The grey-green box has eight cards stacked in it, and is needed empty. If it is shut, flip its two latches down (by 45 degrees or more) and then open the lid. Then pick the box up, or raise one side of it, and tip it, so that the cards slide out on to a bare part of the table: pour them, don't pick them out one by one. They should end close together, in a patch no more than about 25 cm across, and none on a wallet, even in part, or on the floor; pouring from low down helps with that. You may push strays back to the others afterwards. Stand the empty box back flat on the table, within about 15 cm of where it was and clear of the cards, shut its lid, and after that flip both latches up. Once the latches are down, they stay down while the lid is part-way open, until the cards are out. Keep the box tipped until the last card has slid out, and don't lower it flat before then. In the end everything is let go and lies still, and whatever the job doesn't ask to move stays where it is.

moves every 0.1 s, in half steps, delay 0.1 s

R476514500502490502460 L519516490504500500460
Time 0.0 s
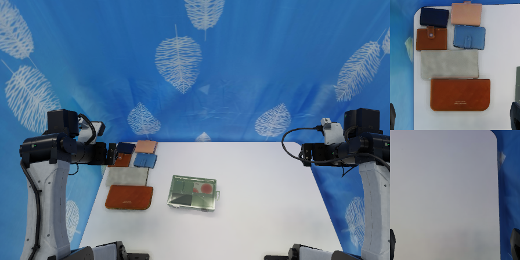C551 R597641338502588547600499498098 L419641341501587549600500498098

R452528500504478502460 L538532481510502499460
R408548496507460507467 L568554462520502498460
R374554491513446509485 L585562447528500496460
R355560485515438511493 L594572436529496494460
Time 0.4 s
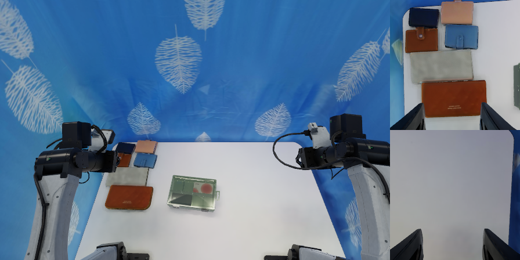C551 R589650339495588546599500511048 L427650339504584554600501492038

R349564485513434513500 L590578440527492494472
R351568485511434513500 L583584443527486494488
R351570483511434513500 L577584448527482494500
R351570481511434513500 L568582452529476492500
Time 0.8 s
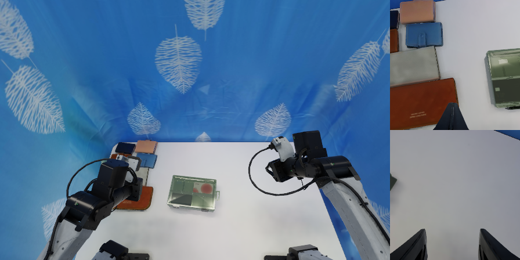C551 R564663339473584547589503545045 L448665327513575565598501480000

R353568479509434513500 L564574459535472491500
R500500500500500500500 L500500500500500500500
R500500500500500500500 L500500500500500500500
R503480512510504503500 L508480503508502495500
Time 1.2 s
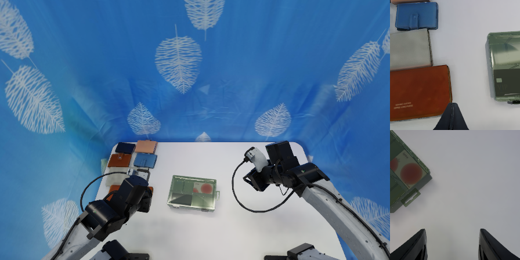C551 R550673337462583540577505564045 L450676324506577563599504485000

R477474510513494507500 L502482504508498497500
R490484499506496505500 L495484506506496497500
R490484499506498505500 L497484506506496497500
R490484499506498505500 L497484506506496497500
R466496497507486507500 L517500512504496496500
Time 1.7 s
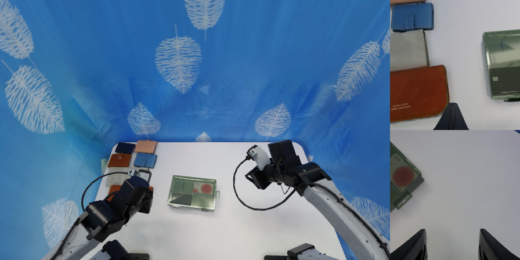C551 R550672339462582542577503563045 L452676323508577563599504483000

R444510495507476507500 L537514517502494496500
R405540486505458508500 L562538521496490496500
R377566481505444508500 L574564521490486497500
R359590478501432508500 L573570512494484495500
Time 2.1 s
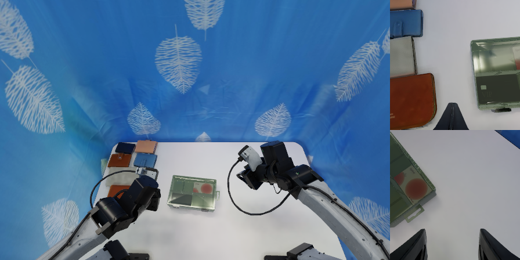C551 R539673340452576543568501574045 L460678326510576564598502483000

R358596474499428506500 L566564502503484494500
R358592472501428506500 L548546480521484492500
R358588470503426508500 L536536461535486491500
R382570472503436508500 L519530447547484492500
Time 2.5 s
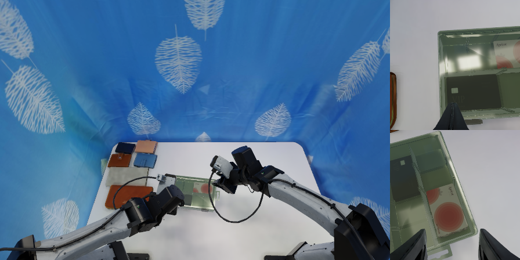C551 R515688338436573524537501593045 L473690324511575565598500483000

R403546482505448508500 L512520449555482491500
R436506494509466511500 L500516478553480489500
R460486503507480511500 L492518505549478488500
R478484504505488506500 L482506517535480493500
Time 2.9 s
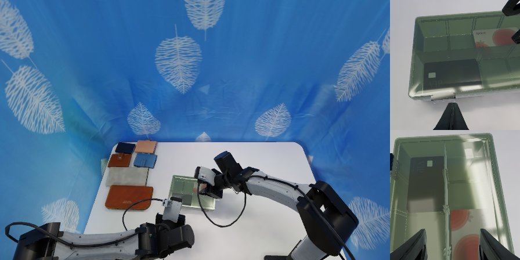C551 R502698335431572509514502599045 L479696315514558580598500482000

R481486506503492506500 L481498512520486500500
R485490507502494504500 L487488509512492497500
R485492507502496504500 L494490505508494497500
R490494505 L494492503506496499500
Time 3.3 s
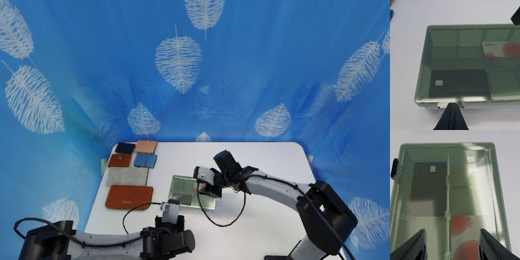C551 R501696335429570508511501599045 L477697317510550586599500488000

R494496501 L496494502506496499500
R496498502 L496496502
R496498502 L496498502
hold
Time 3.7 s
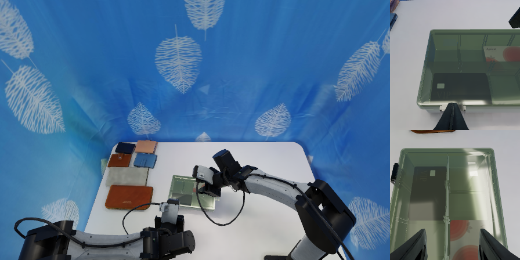C551 R500696335428569507510500599045 L477696317509548587599499490000

hold
hold
hold
R506520499 L509510517
R510542499500500496500 L515518535500502500500
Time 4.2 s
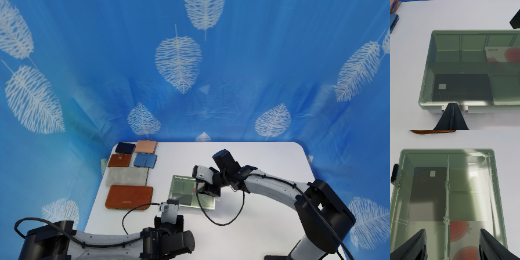C551 R499696336428569508510500599045 L477696317510547588599498490000

R519566492497502494500 L511536537497504508500
R530588483493502489500 L502554528494508518500
R530572481491502489500 L501558512494510520500
R527550484493502489500 L500558502494510518500
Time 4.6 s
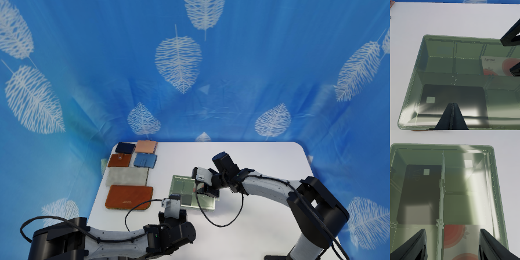C551 R499701336427568508510498600045 L480700323510545589599494491000

R523528490497504494500 L498540498495508512500
R523528490497504494500 L496532496491506511500
R523528490495504492500 L492532473489506511500
R523528490495504492500 L490532455489506511500
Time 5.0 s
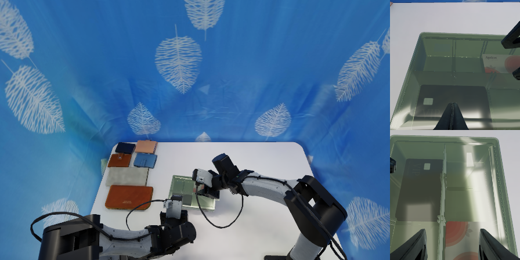C551 R499703336427568508509498600045 L480702324510542590599496491000

R523528490495504492500 L492530453487506507500
R521528488495504492500 L499530460486506501500
R521526488493502491500 L505530468484506497500
R519526488493502491500 L506518476490502495500
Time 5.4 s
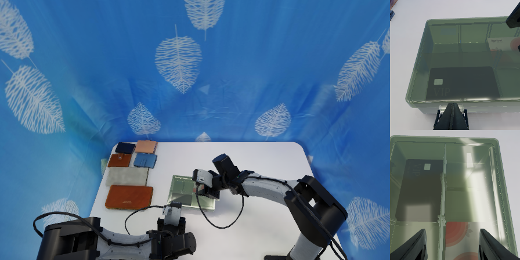C551 R499703336427567509509497600045 L478705318509544589599503489000

R517526487495502492500 L504514480492500495500
R517524489495502492500 L505512484494500495500
R517524489495502492500 L513480489496500496500
R517524491495502492500 L519454492
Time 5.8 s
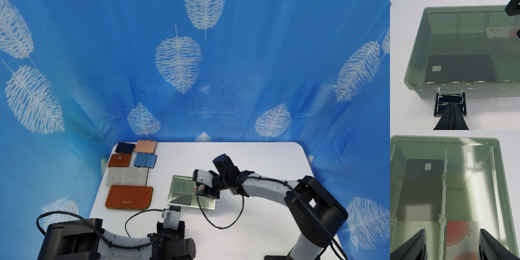C551 R499703336426567509509497600045 L477707315509547588599503488000

R515524489495502492500 L558436503499500490500
R515524489495502492500 L595432510500500482500
R515524491495502492500 L615456518499500488500
R517524491495502492500 L620482525
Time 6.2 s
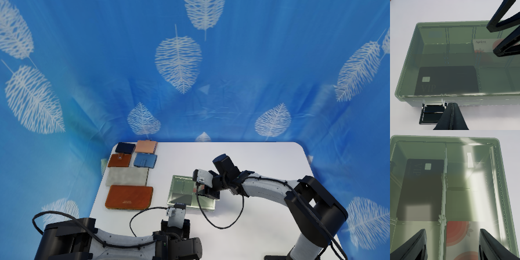C551 R499703336426567509509497600045 L484699315510547588599501488000

R517524491495502492500 L624496527
R515524489495502492500 L624498531
R515524489495502492500 L592512522
R515524491495502492500 L561526513
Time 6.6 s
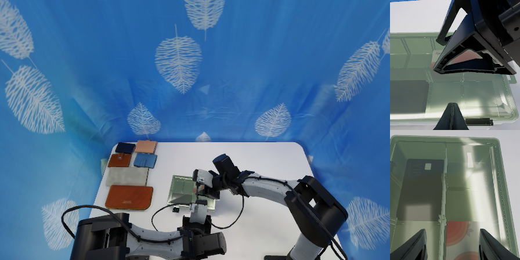C551 R499703336426567509509497600045 L503699319510546588599500489000

R517524491495502492500 L530540507
R515524491495502492500 L522544504
R515524489495502492500 L516532503
R515524489495502492500 L510532499492504505500
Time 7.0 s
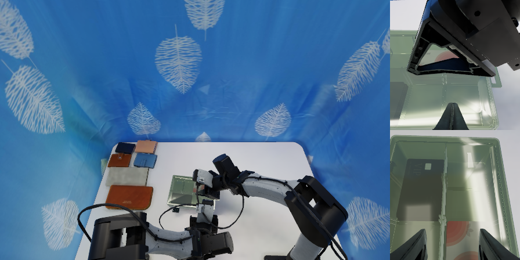C551 R499703336426567509509497600045 L507702320510543590599498490000

R515524491495502492500 L506530478489506507500
R515522491495502492500 L504532458487506507500
R515522491495502492500 L504532454488504505500
R515522491495502492500 L508532459486504501500
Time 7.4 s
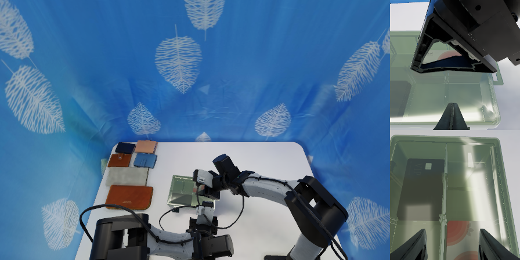C551 R499703336426567508509498600045 L506702318509542590599501490000

R515522491495502492500 L511530469486502497500
R513522491495502492500 L512520479488500495500
R513522491495502492500 L514512481492500495500
R515522491495502492500 L516510483494500495500
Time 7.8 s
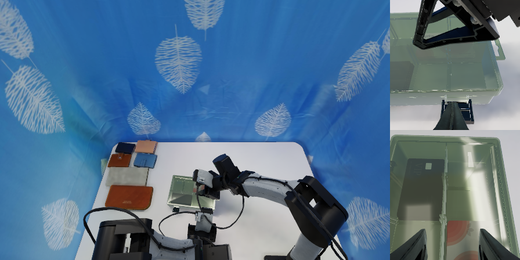C551 R499703336427567508509498600045 L505706313509546589599502489000

R513502493495502492500 L505488486
R510480495495502492500 L493468491
R515452517498502502460 L460480501501500492500
R516426544505502512460 L431498506505502488500
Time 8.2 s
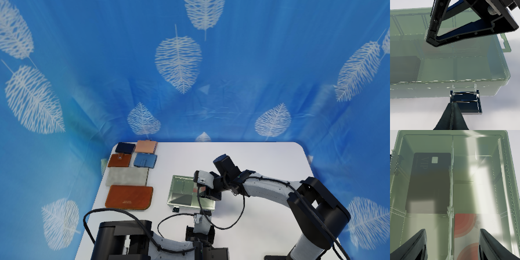C551 R501703334429571506509501600033 L503705312508546588599503489000

R517416558508502523479 L427532514
R513408563513498531500 L442548521503502506500
R495410554516496529500 L472530520501502508500
R481414536516492525500 L481518512501500514500
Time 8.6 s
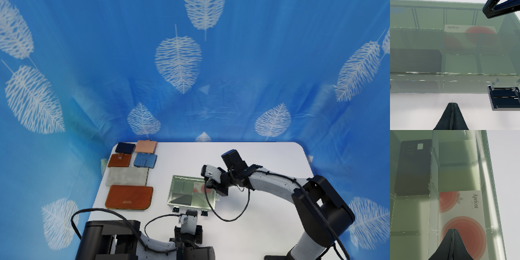C551 R509702339429570506514506599000 L494709313513543589599494488000

R472418526516492523500 L492510505499502512500
R472424524516492521500 L498508504499500510500
R472426524516494519500 L496508504499500508500
R474428524517496518500 L498506504497500508500
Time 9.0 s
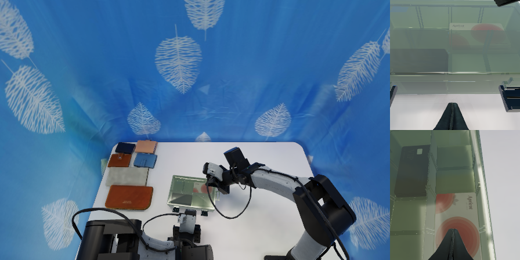C551 R509700340427568505512506599000 L492710314512544589599498488000

R478436522515496515500 L500502504
R487452515511498511500 L504502502
R493474507505498506500 L506500501
R498494502 L508500501
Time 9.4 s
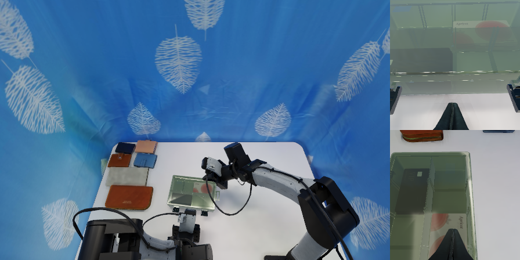C551 R506692343422562507510501599000 L491711314510544589599501488000

R500500502 L508498501
L508498499
L504498498
hold
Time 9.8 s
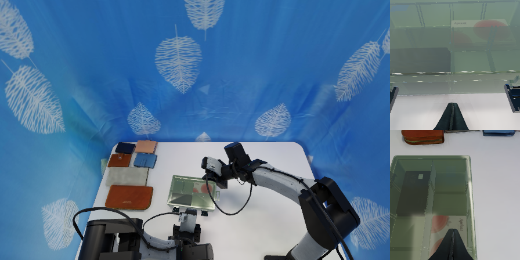C551 R506691343422562507510501600000 L492711314510545589599501488000

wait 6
R512502519502506504500 L501498510
R525500538503510508500 L502498522502500498500
R541502556501514516500 L499494530
R549508560496514520500 L489496529501500506500
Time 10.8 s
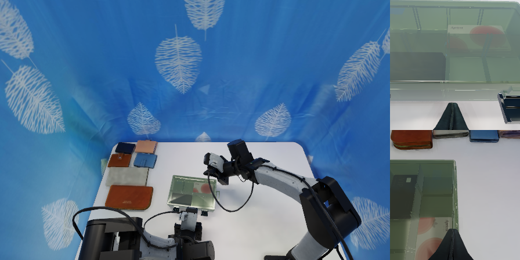C551 R508689349419557514514496599000 L494710316512544589599496489000

R553520559490514521500 L486488519501502510500
R551534555484514521500 L485476513501502508500
R543538542482512519500 L487458511501502506500
R535538533482508519500 L491444513
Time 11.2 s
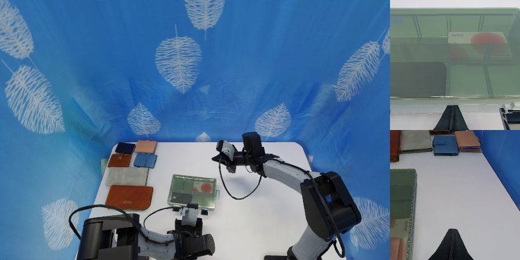C551 R517685363415545526525491596000 L493708319510544589599499489000

R517536510481504512500 L496426520498502500500
R507540493479500506500 L504410526496502496500
R497536484482498502500 L511396553490502495500
R497536486484498501500 L516392574484502497500
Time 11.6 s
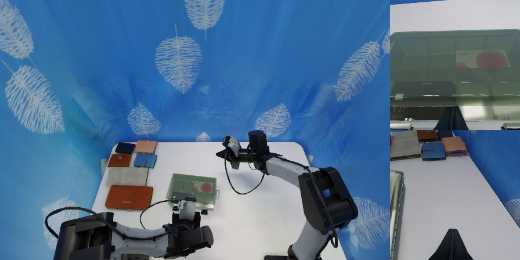C551 R521685368413540529529494596000 L491697323509546588599501490000

R497536486486498501500 L519404600480504500500
R499538488486500499500 L524418615478508500500
R499532488488500499500 L526452615484512501500
R499524488490500499500 L527486609488516505500
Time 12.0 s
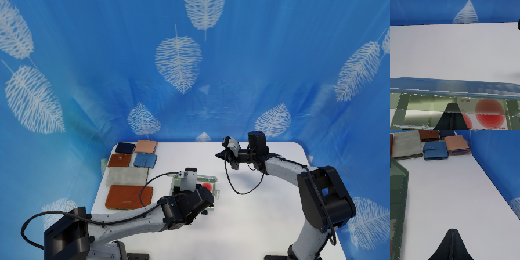C551 R520687368413540527528497596000 L493681341505553584600497495000

R499518488492500499500 L524512588489516507500
R501512492 L523512576493516507500
R500508496 L520500546498514502500
L516496521500512502500
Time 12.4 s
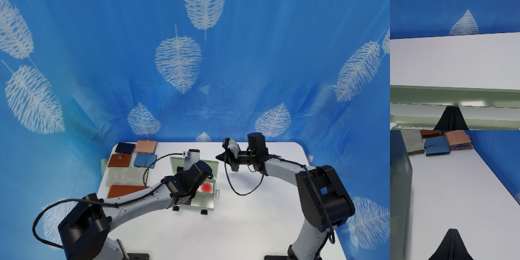C551 R521689366413541526529501596000 L495682356507558582600499492000

R501522514 L503498484500508500500
R504540528 L493498461
R505570539 L478504428
R506578547 L464506401
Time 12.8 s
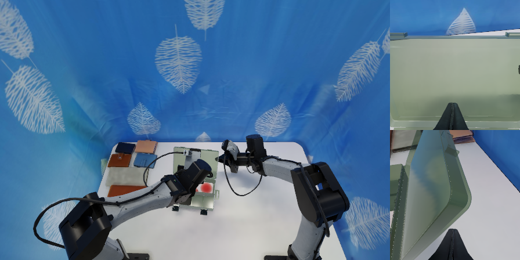C551 R521696367413543524529504596000 L495682354509559581599500489000

R508576541508498501500 L455506392
R507572533512498501500 L451508393504496496500
R531538517512496501500 L449510395504494496500
R556510501510498501500 L449512397505492494500
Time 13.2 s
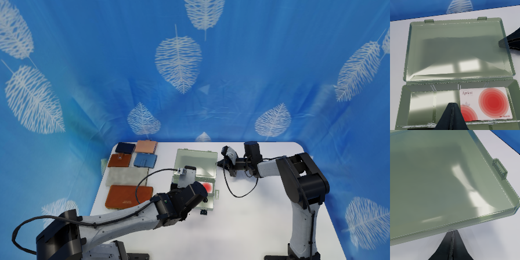C551 R523713371413543524529505595000 L490684336511560580599502485000

R564470481510496499500 L453510414505490492500
R556452461507492493500 L460506430507488491500
R520416437510488483530 L471504461507488491500
R486382429516484479530 L479502486507490491500
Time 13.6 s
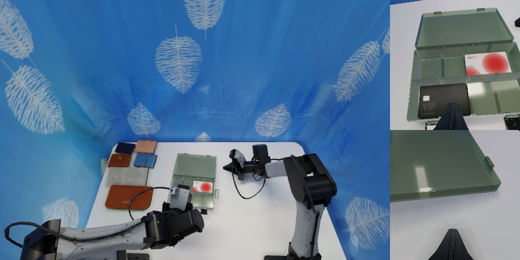C551 R532713365414547520529512595006 L485685321511560579599503485000

R449382421526482480518 L482502498505492494500
R417406410526480482500 L484504499504494498500
R409452394514482481500 L486504499
R413478390506488480500 L486504499
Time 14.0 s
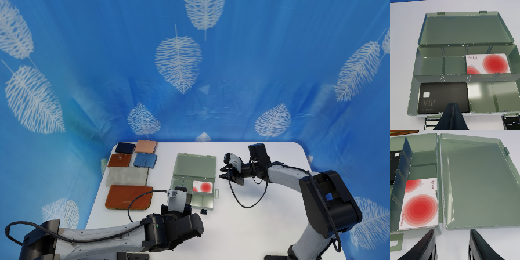C551 R522698349416553512517504598029 L484685320510558581599499488000

R433496412506494482500 L488504499
R449508435505500484500 L492502499
R476504474507506489500
R492494497506508495500
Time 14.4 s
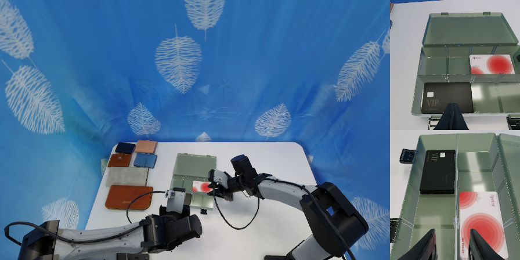C551 R511701332420560504508505600029 L482685320509557581599500489000

R501482512510508499500
R499478512510506501500
R499478508510504501500
R499476508510502501500
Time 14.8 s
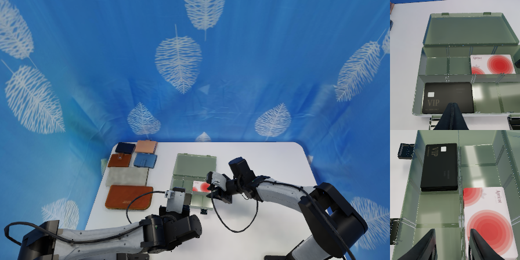C551 R510702332422562506511505599029 L482686320509557582599500489000

R497480506508502501500
R498488504506500501500
R498494502
R498496500
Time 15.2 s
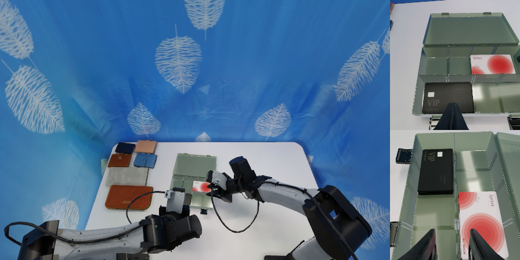C551 R510700332422561509512501599029 L482685320509557582599500489000

R498496500
hold
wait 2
R488510503501498494500
R475524506499498488500
